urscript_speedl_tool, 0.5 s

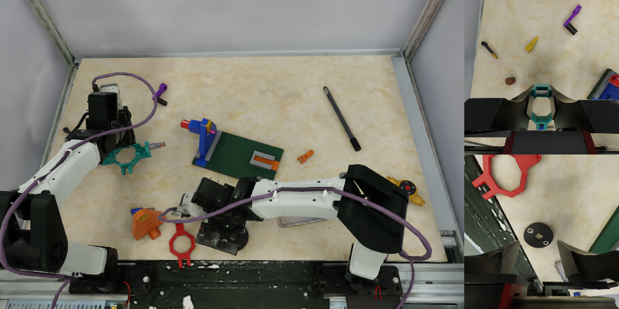R -41 909 282, -31 95 8, 23 0 97, 86. L -332 841 534, -13 71 69, 98 0 19, 32. Camera 953, -3 87 49, 100 4 0

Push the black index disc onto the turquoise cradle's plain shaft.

speedl(in_tool([-0.010, -0.001, 0.017, 0.00, -0.04, 0.00]), a=5) # right
rq_move(0) # right
speedl(in_tool([0.000, 0.000, 0.000, 0.00, 0.00, 0.00]), a=5) # left
rq_move(255) # left
